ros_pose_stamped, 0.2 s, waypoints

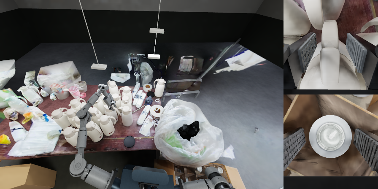R 126 -753 -195, 32 18 -93, 49 -87 0, 69. L 618 393 276, -3 -25 -97, -99 16 -1, 43. Camera -66 45 1271, 69 5 -73, 10 -99 3
right_pose: {position: {x: 0.1262, y: -0.7530, z: -0.1952}, orientation: {x: -0.950, y: -0.251, z: -0.180, w: 0.045}}
right_gripper: {position: 0.0690}
left_pose: {position: {x: 0.6176, y: 0.3931, z: 0.2764}, orientation: {x: 0.644, y: -0.754, z: 0.087, w: 0.094}}
left_gripper: {position: 0.0434}

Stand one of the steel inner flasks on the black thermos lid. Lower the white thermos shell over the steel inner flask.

right_pose: {position: {x: 0.1270, y: -0.7530, z: -0.2044}, orientation: {x: -0.949, y: -0.252, z: -0.182, w: 0.047}}
right_gripper: {position: 0.0720}
left_pose: {position: {x: 0.6166, y: 0.3892, z: 0.2599}, orientation: {x: 0.644, y: -0.755, z: 0.085, w: 0.094}}
left_gripper: {position: 0.0454}
